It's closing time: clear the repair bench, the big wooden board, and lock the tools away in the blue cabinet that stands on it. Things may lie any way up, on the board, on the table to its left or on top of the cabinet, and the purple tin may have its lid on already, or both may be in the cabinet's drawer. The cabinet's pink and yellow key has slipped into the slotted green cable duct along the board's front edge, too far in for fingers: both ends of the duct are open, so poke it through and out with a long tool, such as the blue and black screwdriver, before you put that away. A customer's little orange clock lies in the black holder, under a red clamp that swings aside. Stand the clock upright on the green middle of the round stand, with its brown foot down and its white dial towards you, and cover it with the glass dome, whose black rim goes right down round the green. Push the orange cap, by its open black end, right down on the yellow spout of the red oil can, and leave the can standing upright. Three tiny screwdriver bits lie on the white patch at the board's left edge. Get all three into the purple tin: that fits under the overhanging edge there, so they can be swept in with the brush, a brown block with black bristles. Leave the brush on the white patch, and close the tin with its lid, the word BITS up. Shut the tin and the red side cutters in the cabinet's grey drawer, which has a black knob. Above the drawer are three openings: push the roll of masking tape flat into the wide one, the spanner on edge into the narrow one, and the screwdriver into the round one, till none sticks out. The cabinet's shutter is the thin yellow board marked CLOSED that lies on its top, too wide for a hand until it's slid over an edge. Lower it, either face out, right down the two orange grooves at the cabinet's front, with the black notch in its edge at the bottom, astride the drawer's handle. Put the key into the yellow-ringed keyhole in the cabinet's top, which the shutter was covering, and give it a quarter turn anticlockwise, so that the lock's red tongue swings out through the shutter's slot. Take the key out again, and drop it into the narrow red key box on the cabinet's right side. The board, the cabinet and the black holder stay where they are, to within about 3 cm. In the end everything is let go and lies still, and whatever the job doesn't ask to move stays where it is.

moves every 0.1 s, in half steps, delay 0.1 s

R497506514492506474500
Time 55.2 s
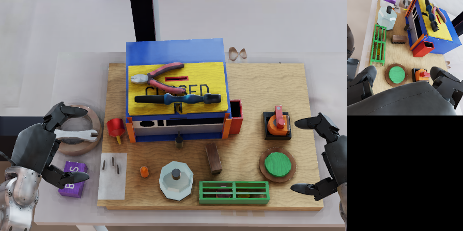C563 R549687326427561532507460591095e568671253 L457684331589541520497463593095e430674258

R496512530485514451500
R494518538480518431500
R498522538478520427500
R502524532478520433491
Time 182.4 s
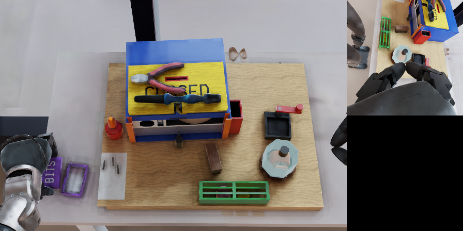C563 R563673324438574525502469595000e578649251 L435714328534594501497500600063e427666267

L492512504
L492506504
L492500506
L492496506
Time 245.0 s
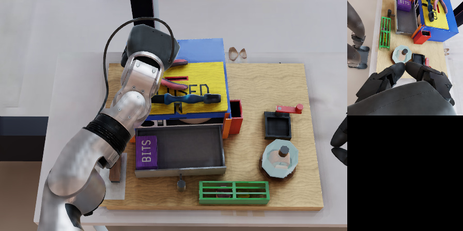C563 R563673324438574525502469595000e578649251 L487678363501600502546498589015e463649301

L506480506506500496505
L504482506506500496505
L504482506506500496505
L502486506504500498505
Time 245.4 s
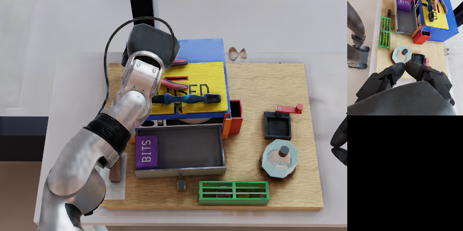C563 R563673324438574525502469595000e578649251 L487677364502600503546496588015e463649301

L500490504502498498505
L498494502502498500505
L500500500500500500505
L502500500500500500505
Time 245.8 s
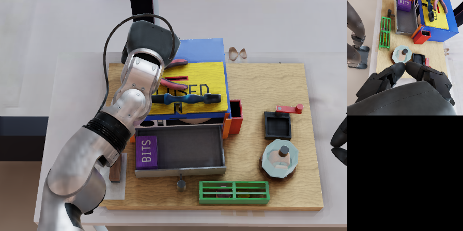C563 R563673324438574525502469595000e578649251 L487676364503600504546495589015e463648301

L500502500500500500505
L500500500500500500505
L502500500500500500505
L502500500500500500505
R475504516 L500500500500500500505
R450506531 L500500500500500500505
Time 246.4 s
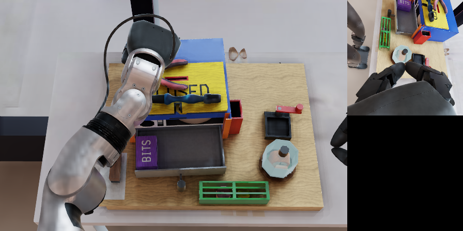C563 R562673324438574526502469595000e578649252 L488676364503600504546495589016e463648301

R432512542498500496500 L500500500500500500505
R454518527496502494500 L500500500500500500505
R455522525489504487500
R448518529485504481500
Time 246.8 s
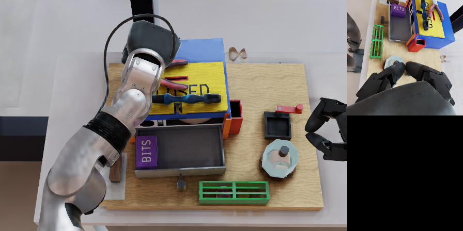C563 R552674331438575525502469595000e576653261 L488676364503600504546495589016e463648301

R434518538483502477500
R457524523485502483500
R467524518485504483519
R463518522487504483519
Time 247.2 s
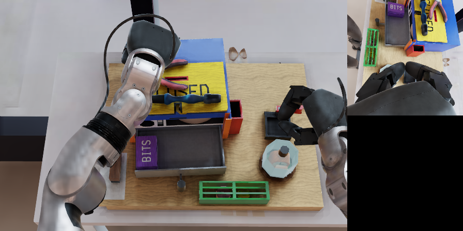C563 R542675337445581520499476597000e572654271 L488676364503600504546495589016e463648301

R450510531487502481536
R454518531487504479531
R452520535484506475524
R446520539482506473516
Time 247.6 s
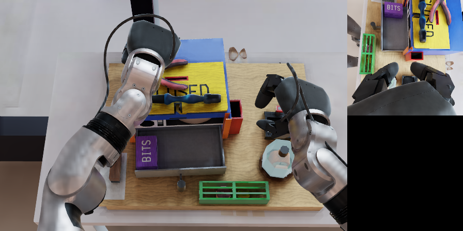C563 R533676342452587514498483598023e565653281 L488676364503600504546495589016e463648301

R446516541484506473511
R470516530487506477508
R471512526491504481507
R473506526493504482506
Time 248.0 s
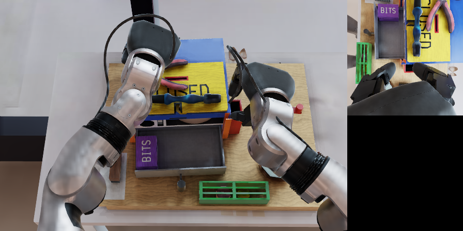C563 R523679348463593506498493600031e554651291 L488676364503600504546495589016e463648301

R467504524495502484506
R479502523497502486505
R481502517497500488505
R485496517499500488505
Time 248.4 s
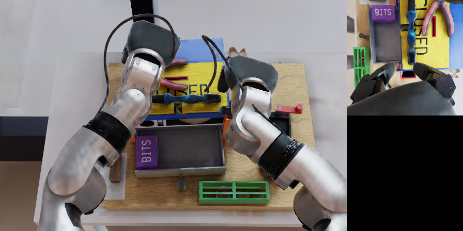C563 R518680351469595502499498600032e546649295 L488676364503600504546495589016e463648301

R485496513499498490505
R487494513499500490505
R485496513499498490505
R485494513501498490505
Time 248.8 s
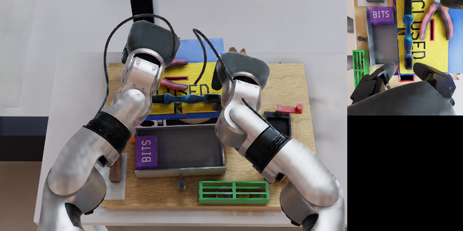C563 R515681353471596499500501600032e541648297 L488676364503600504546495589016e463648301

R491494513503498490505
R494492508504498492505
R498492506504498492505
R498492504504498494505
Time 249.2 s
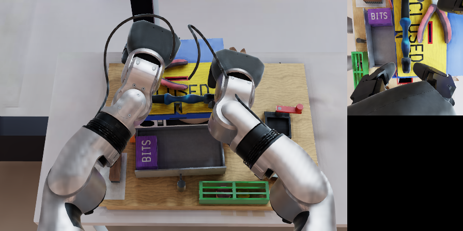C563 R514681354473596498500502600032e538647297 L488676364503600504546495589016e463648301

R496490504506498494505
R496490504506496494505
R498492502504498496505
R496496502502498498505
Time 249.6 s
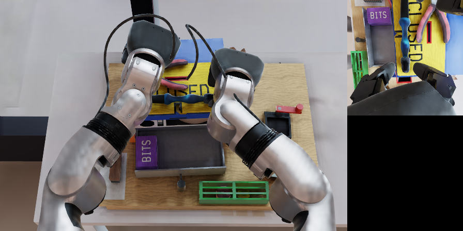C563 R514681354475597499500501600032e538647298 L488676364503600504546495589016e463648301

R498498502502498498505
R500500500500500498505
hold
hold
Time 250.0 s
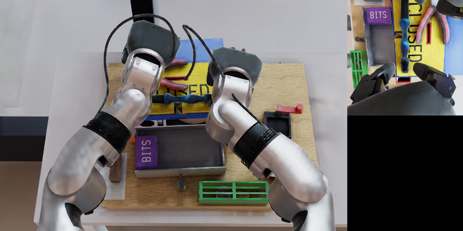C563 R514680354476597500499500600032e537646298 L488676364503600504546495589016e463648301

hold
hold
R498508500
R498516500
R498522502
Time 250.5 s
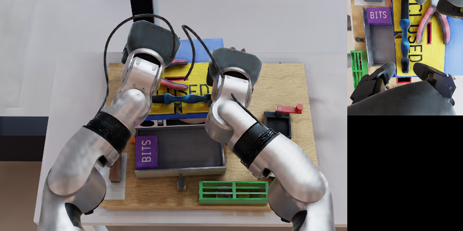C563 R513681354476597499499500600032e537647298 L488676364503600504546495589016e463648301

R502518502
R500516500
R500516500
R498520500
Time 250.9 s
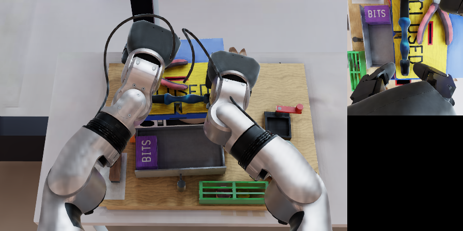C563 R513683354476597499499500600032e536648297 L488676364503600504546495589016e463648301

R500520500
R500514500
R502508500
R500506500
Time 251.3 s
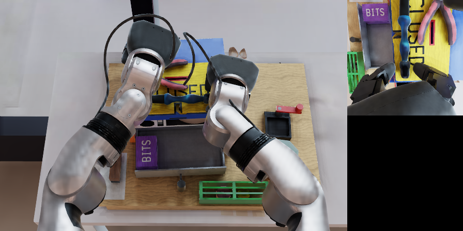C563 R513686354476597499499500600032e536649297 L488676364503600504546495589016e463648301

R500504500500500502466
R500504500500500502466
R500504498500500502478
R502504498500500500486
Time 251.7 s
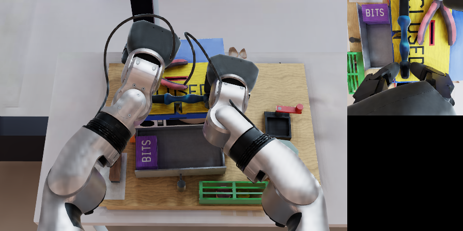C563 R513686354476597500499500600018e536649297 L488676364503600504546495589016e463648301

R500504498498500500486
R500504498498500500486
hold
hold
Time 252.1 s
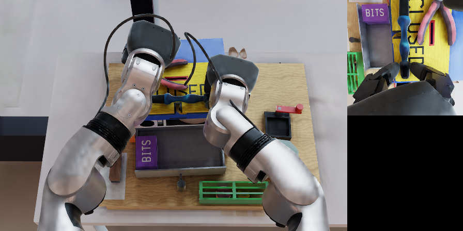C563 R513686354476597500499500600018e537649297 L488676364503600504546495589016e463648301

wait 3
R514480493
R527456488
R546440471
R560434458
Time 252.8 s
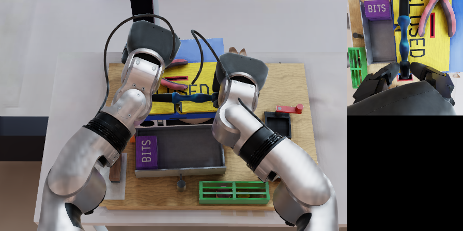C563 R518682353476597499500501600018e541648296 L488676364503600504546495589016e463648301

R561446452504496502490
R551464451502494504490
R542470457502494506490
R550472463506496504490
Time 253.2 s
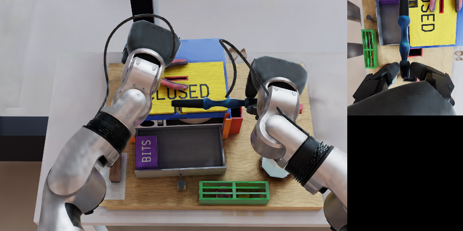C563 R533674345478597500501501600018e558644290 L488676364503600504546495589016e463648301

R550478461510496503490
R550480463514496503490
R554480465520498503490
R550484465522496503490
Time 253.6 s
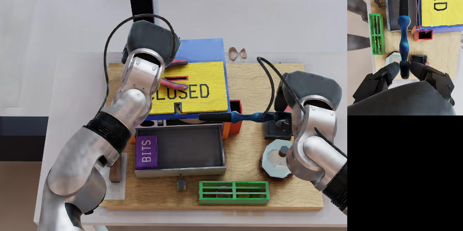C563 R543674338478598503501498600018e567644282 L488676364503600504546495589016e463648301

R550484467524496503490
R550490469524496501490
R550494471526496500490
R552494473526498500490
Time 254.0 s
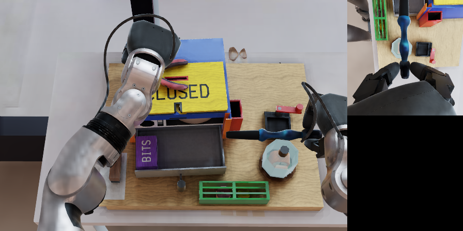C563 R555676330480597511502489599018e575644269 L488676364503600504546495589016e463648301

R551500475528498502490
R549504479530496502490
R547508479530498500490
R547514483530498500490
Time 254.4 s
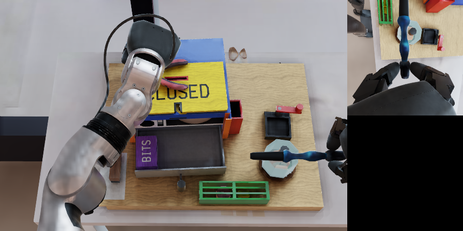C563 R565682323480596521501479598018e578642257 L488676364503600504546495589016e463648301

R547522483530500498490
R547526485528500498490
R543534487526500496490
R539546490524500497490
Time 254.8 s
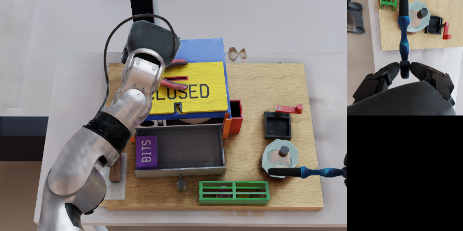C563 R574689318481592534502465594018e579643251 L488676364503600504546495589016e463648301

R537554486520500497490
R529554488516502495490
R521546491512502495490
R516538495508502496490
